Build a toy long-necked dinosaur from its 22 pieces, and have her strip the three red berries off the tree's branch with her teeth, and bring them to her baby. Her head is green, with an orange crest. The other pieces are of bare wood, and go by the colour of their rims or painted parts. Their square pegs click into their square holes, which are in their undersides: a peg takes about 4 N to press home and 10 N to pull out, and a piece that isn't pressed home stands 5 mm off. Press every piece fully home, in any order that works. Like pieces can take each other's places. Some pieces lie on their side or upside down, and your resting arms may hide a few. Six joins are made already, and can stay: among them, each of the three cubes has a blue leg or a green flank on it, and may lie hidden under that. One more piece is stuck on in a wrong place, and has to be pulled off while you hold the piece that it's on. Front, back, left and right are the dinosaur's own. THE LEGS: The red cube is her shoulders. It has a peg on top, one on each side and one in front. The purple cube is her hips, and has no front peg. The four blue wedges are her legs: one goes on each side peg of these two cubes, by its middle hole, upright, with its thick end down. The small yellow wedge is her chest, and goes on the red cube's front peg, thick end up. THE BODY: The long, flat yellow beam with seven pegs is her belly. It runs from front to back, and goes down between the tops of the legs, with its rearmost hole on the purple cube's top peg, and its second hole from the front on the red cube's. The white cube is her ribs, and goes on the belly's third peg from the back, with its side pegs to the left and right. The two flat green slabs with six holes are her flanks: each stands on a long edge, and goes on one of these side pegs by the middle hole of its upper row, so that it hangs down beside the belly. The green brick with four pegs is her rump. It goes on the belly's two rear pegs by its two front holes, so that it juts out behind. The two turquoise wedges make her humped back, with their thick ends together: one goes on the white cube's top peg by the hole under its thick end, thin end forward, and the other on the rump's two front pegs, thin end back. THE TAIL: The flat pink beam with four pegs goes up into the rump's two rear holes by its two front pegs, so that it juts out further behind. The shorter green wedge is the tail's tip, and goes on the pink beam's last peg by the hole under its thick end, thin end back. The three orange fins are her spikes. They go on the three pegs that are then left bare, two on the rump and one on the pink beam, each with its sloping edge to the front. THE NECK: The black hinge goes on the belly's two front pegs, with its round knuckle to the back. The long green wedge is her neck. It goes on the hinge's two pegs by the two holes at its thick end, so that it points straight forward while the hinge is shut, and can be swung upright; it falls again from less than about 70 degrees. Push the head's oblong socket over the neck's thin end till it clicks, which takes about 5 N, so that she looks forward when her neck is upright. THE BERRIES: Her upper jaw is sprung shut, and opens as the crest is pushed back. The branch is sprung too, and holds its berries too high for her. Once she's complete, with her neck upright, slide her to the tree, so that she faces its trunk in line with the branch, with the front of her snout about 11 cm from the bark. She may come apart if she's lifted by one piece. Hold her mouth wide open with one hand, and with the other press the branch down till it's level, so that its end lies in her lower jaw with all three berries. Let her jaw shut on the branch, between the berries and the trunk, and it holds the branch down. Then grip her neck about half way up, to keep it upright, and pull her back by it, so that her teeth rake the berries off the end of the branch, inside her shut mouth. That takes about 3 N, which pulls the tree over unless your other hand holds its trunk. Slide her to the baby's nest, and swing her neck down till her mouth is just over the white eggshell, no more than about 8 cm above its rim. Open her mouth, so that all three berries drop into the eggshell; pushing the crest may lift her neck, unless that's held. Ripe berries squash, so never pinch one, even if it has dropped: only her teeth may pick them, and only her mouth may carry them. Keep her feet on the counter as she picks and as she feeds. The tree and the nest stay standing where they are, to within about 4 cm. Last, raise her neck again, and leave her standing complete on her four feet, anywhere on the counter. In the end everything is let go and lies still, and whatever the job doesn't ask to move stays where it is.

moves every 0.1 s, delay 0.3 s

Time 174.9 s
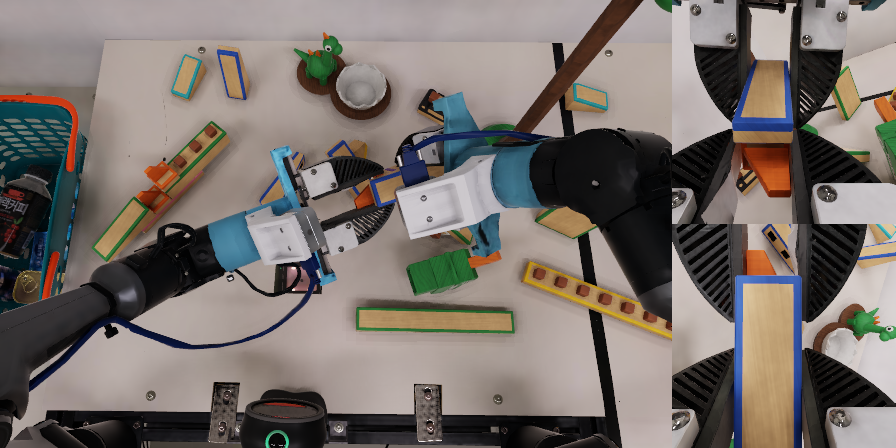C573 R521631304456584531466453581031 L516633302590507543535549420030

R507501504501502499490 L497502500
R516502511502504497490 L495502500499499500490
R520502515504505496490 L493504500
R525502520506506495490 L490506501498498501490
R524501520506506495490 L491506500
R528501524507508494490 L489507500498496500490
R531501527508509494490 L488507500498494499490
R533501529508509494490 L487508500498494499490
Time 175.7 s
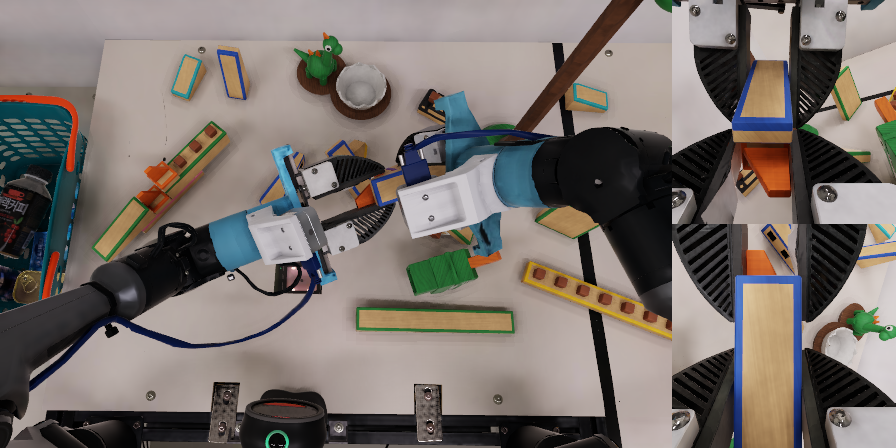C573 R521631304456584530466453581031 L517633302590507543534549420030

R535500531509510493490 L486508500498495499490
R537500533509511493490 L486508500497496500490
R539500534510512493490 L485509501497496500490
R540500535510512492490 L485509501497496500490
R540500535510512492490 L486508501496497503490
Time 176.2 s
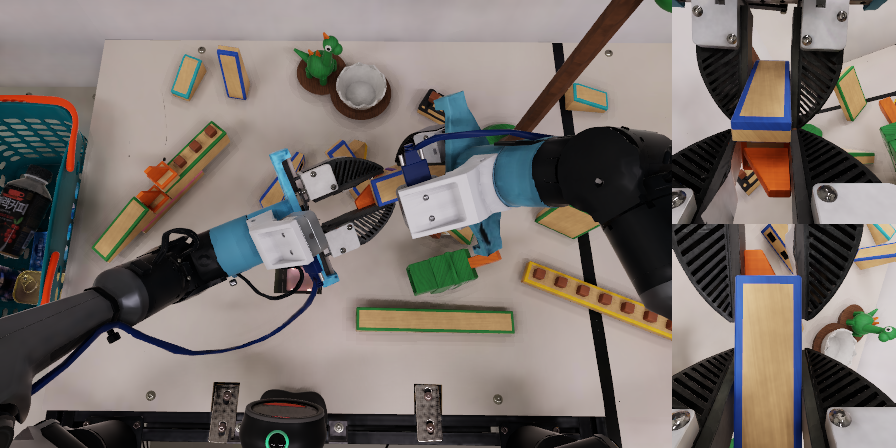C573 R521631304455584530466453581031 L516633302589505546537549421030

R540500535510512492490 L486507501494498507490
R540500535510512492490 L486508502494502505490
R538499533510511492490 L487508502496505503490
R518500517505505496490 L494502498499505496490
R504501505 L499497497502502491490
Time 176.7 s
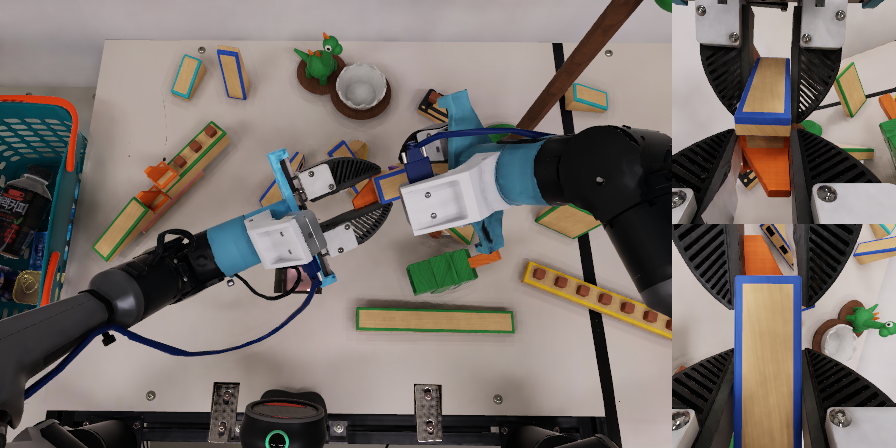C573 R528631309462585537469450581031 L514635303588511546536549420030

R499502501 L500494496502499493490
R499502501 L498493497500497498490
R499502501 L498494497
R498502501 L498495497
R498502501 L498496497
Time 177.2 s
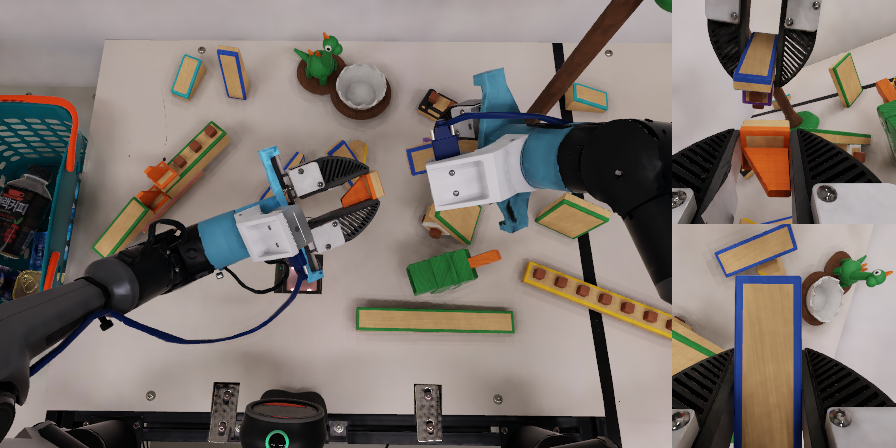C573 R532631313466584543470448580031 L512637304589509544535548420030

R498502500 L498495497
R498501500 L497495497
R498501500 L497495497
R498502500 L497495497
R498502500 L497496497
R498501500 L497496497
R498501500 L498496498
R498502500 L499496499
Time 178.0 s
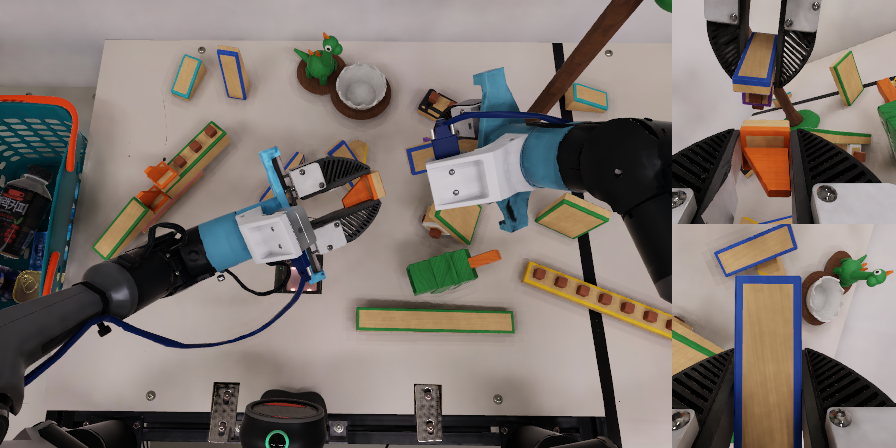C573 R532631313466584542470448580031 L512637303589510545535548420030

R498502500 L499496499
R498501500 L498496499
R498501500 L499496499
R498502500 L499496498
R498502500 L498496499
R498501500 L499496499
R498502500 L499496499
R498502500 L499496499
R498502500 L495494506504496502490
R498501500 L492491514507493505490
R498502500 L487491522511490510490
R498502500 L484490527513488513490
R498501500 L481490529514487516490
R499501500 L479491529513487517490
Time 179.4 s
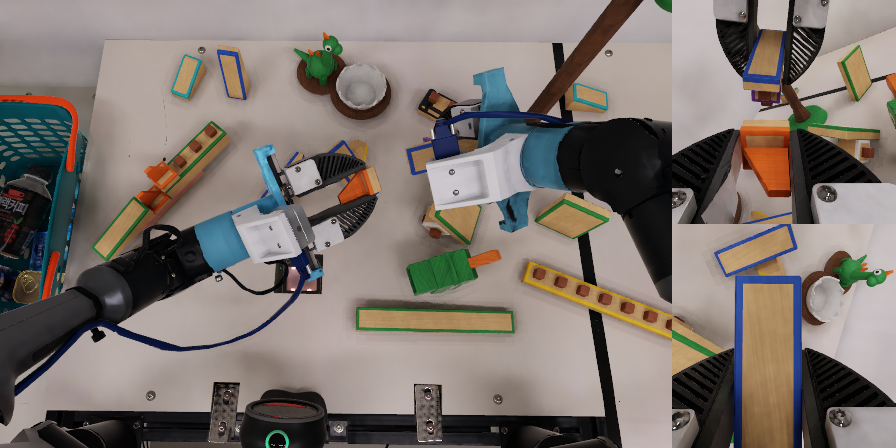C573 R532631313466584542470448580031 L510636307585513551537554424030

R499501500 L477494526511487518490
R498501500 L475496523510488518490
R498501500 L473498520508489520490
R499501500 L472499518507489520490
R499501500 L470502514505490521490
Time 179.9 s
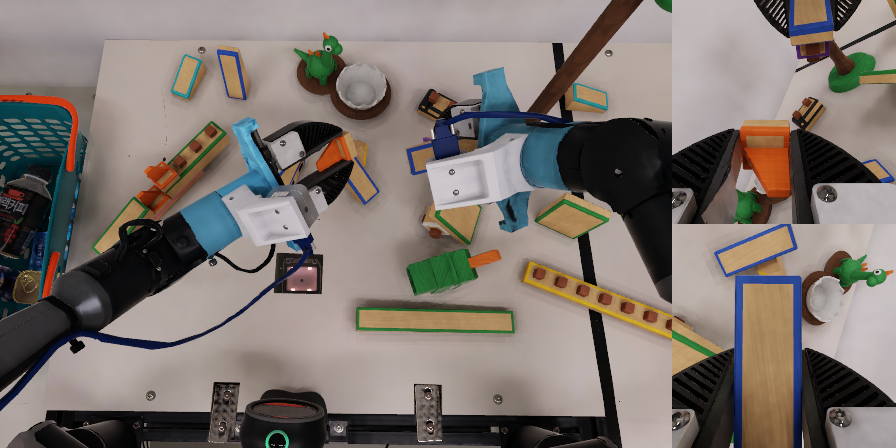C573 R532631313466584542470448580031 L501635318571523567532574441030

R498502500 L469504510503491522490
R498502500 L469507505501493523490
R499501500 L469509502499494523490
R499501500 L470511497496496523490
R498501500 L471513493495497523490
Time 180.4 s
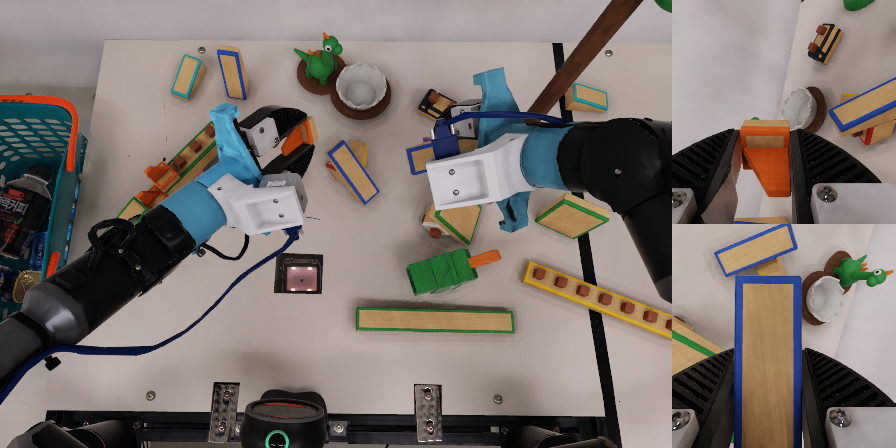C573 R532631313466584542470448580031 L487637323551539577514584448030

R498501500 L472515489493499522490
R498501500 L473516486491500522490
R498501500 L475517482489502522490
R499502500 L477518479487503520490
L479518476486505518490
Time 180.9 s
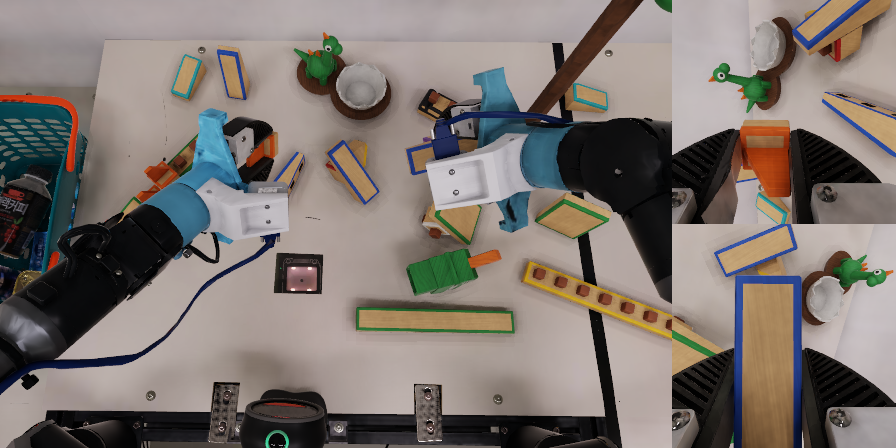C573 R532631313466584542470448580031 L474645320532559574489580441030

L481519474485506517490
L483519472484507516490
L484519471484507515490
L486520470483508514490
L487521468482509514490
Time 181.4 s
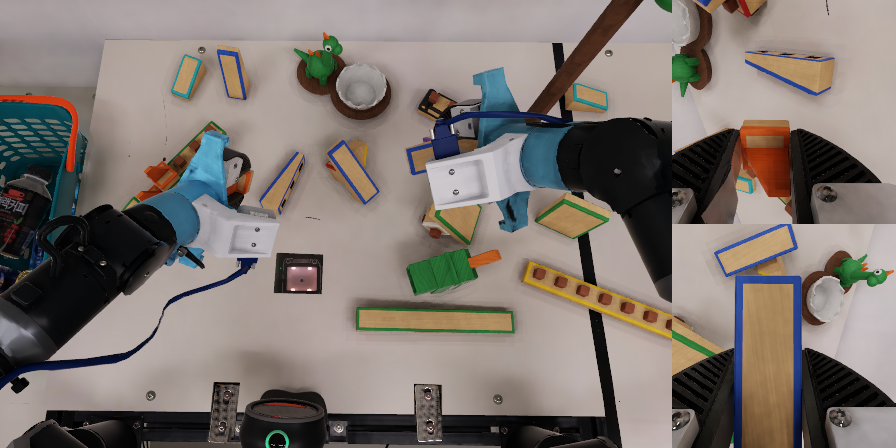C573 R532631314466584542470448580031 L464653309518580557466560427030

L489522467480510513490
L490523466479511512490
L494516477486508507490
L495514479487507506490
L495513480487507506490
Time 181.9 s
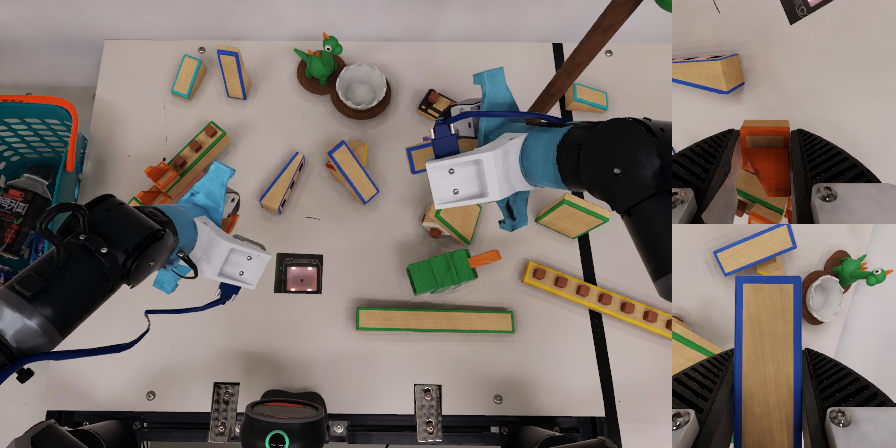C573 R532631314466584543471448580031 L459661296507594534449532421030

L495513479486507506490
L495510485490505504490
L496509488492504503490
L497510491494503502490
L497511491494503503490
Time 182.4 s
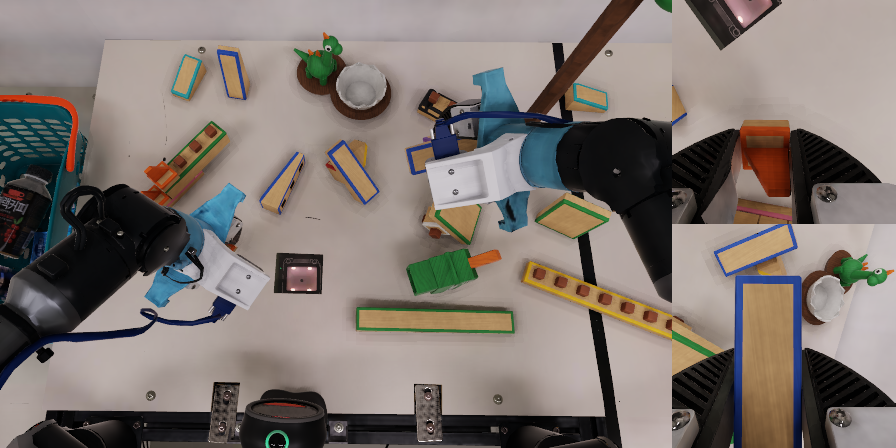C573 R532631314466584542471448580031 L458665287503598517440516422030

L496511491494502503490
L496511490494502503490
L496510490494503502490
L496511489493503502490
L496510490494503503490
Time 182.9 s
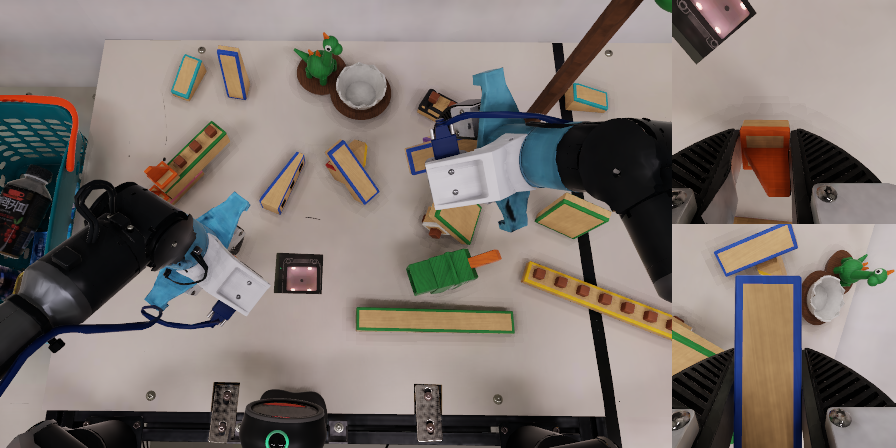C573 R532631314466584542471448580031 L457668286502599513438511422030

L495508492495501503490
L495506493496501502490
L496505494497501502490
L496504495497501501490
L496504495497500501490
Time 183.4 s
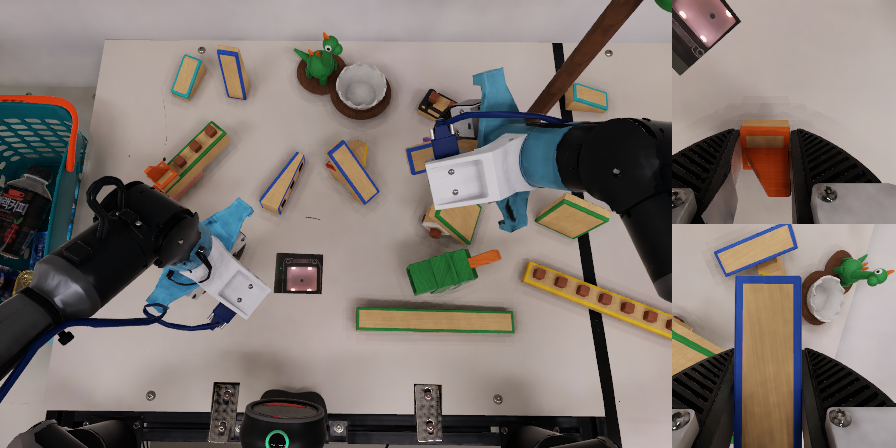C573 R532631314466584542471448580031 L457669284501600509436508423030

L496504495497500502490
L496504495497500502490
L496504495
L496504495
L496504496
L496504496
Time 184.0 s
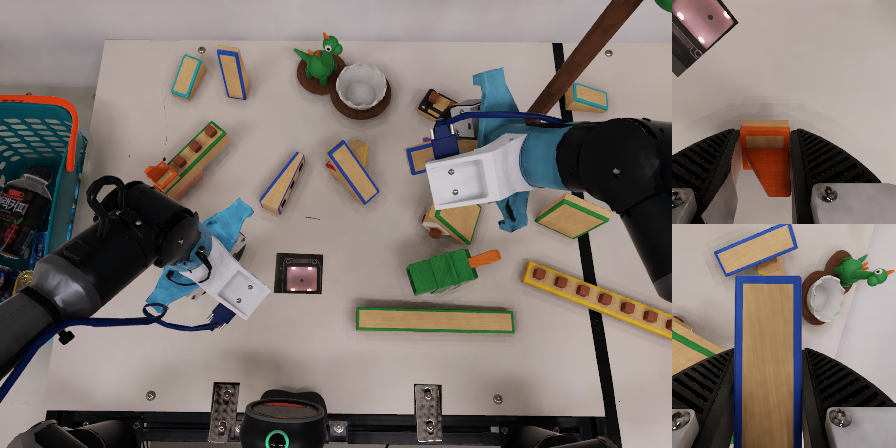C573 R532631314466584542471448580031 L457670284501600508436507424030

L496504496
L496504496
L497507495
L497509496
L498510496
L499509498
L500507500
L501506502
L501506502
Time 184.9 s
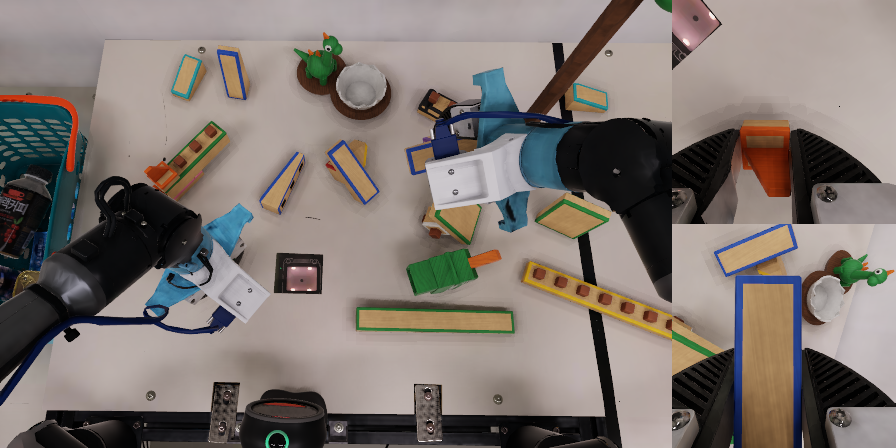C573 R532631314466584542471448580031 L456672281499600505436503423030

L501506502
L501504501
L501503502
L501502502501501500522
L501502501501501500522
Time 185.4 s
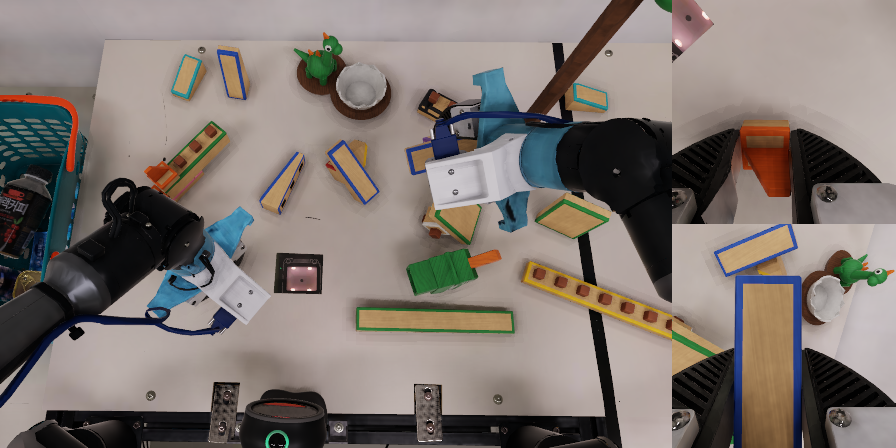C573 R532631314466584542471448580031 L456674282499600505436503424030

L501502501501501500518
L501502501
L501502502
L501502502
L501501501
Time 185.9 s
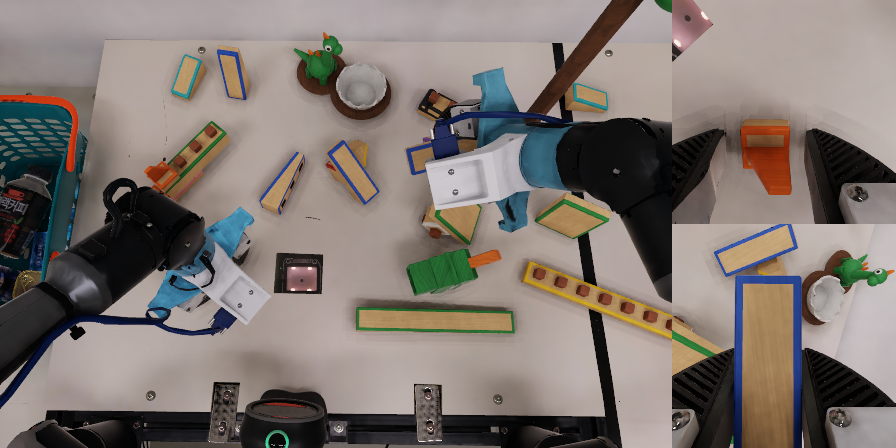C573 R532631314466584542471448580031 L456674281499600504436503424051

L500501501
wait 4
L500488501
L500474500501500500500
L500462501503497498500
L500453500504495497500
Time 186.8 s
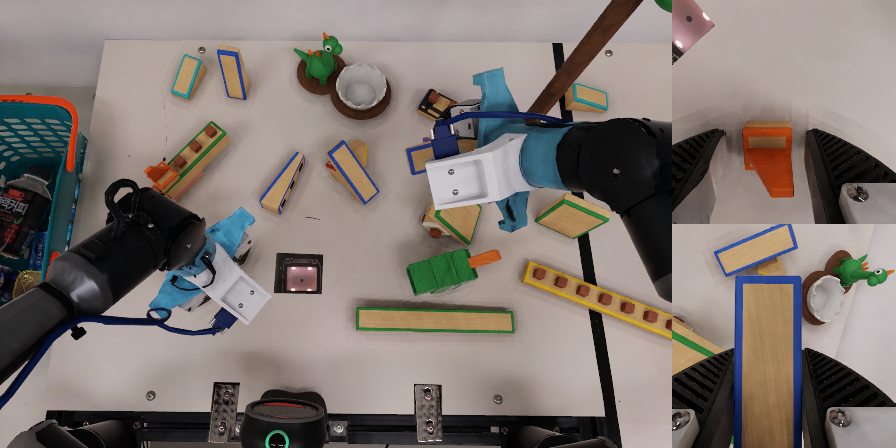C573 R532631314466584542471448580031 L456673282499600505435504424051

L499466499502488496506
L498480498500481496506
L498490498499477495500
L499492497499475495500
L499494497499474494500
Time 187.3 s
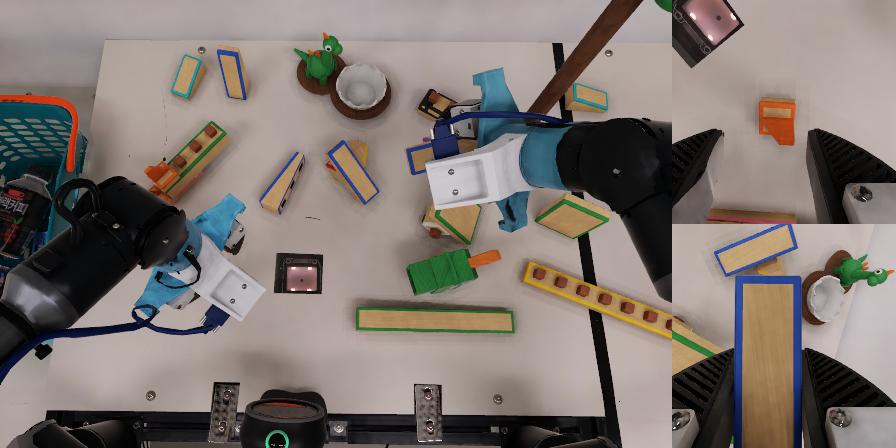C573 R532631314466584542471448580031 L457662282502600509442508419056

L499495497499474494500
L500496497500474494500
L500496498500474494500
L500497499501474493500
L500497500501474493500
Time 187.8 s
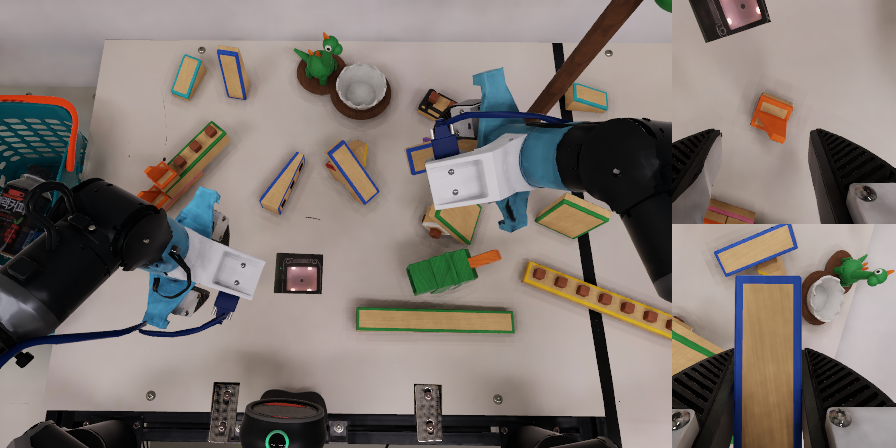C573 R532631314466584542471448580031 L456661280504600508474509404056

L501497501501474493500
L501497501501474493500
L501498501501474493500
L501498501501474493500
L501498501501474493500
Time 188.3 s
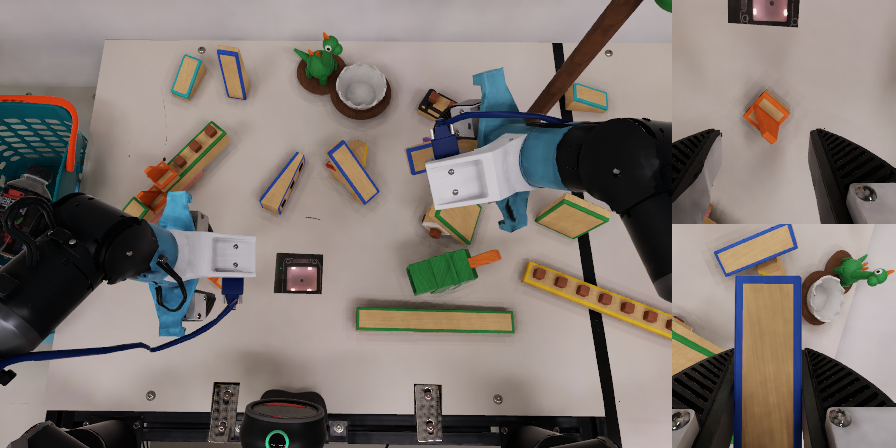C573 R532631314466584542471448580031 L455661279507599510508510401056

L501498502501474493500
L501498502501474493500
L501499502501474493500
L501499503501474493500
L501500503501474493500
